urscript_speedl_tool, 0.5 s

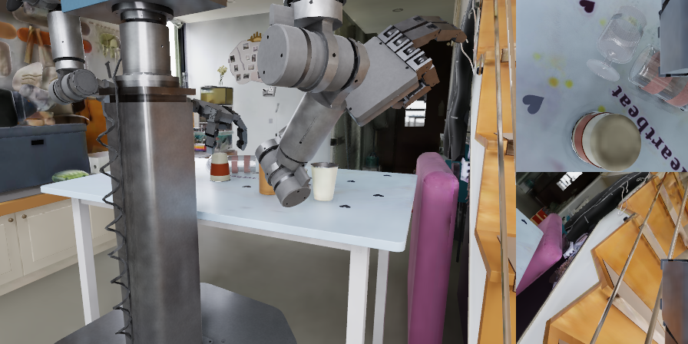R 272 -42 753, 52 35 78, -83 0 55, 162, tips -100 4 163, -213 -171 119, -192 -197 120, -52 -80 41, -35 -102 42. L -150 149 1297, -22 97 7, 33 0 95, 127, tips -106 22 158, -173 158 138, -152 181 139, -47 84 39, -29 104 40. Camera 281, 0 19 98, 100 1 0

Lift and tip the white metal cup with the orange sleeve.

speedl(in_tool([0.000, 0.000, 0.000, 0.00, 0.00, 0.00]), a=5) # right
rq_move(0) # right
set_thumb([0.000, 0.000, 0.000]) # right
set_index([0.000, 0.000, 0.000]) # right
set_middle([0.000, 0.000, 0.000]) # right
set_ring([0.000, 0.000, 0.000]) # right
set_little([0.000, 0.000, 0.000]) # right
speedl(in_tool([-0.004, -0.005, 0.037, -0.01, 0.01, 0.01]), a=5) # left
rq_move(89) # left
set_thumb([-0.001, 0.013, -0.004]) # left
set_index([0.022, -0.022, 0.010]) # left
set_middle([0.022, -0.023, 0.011]) # left
set_ring([0.000, 0.000, 0.000]) # left
set_little([0.000, 0.000, 0.000]) # left
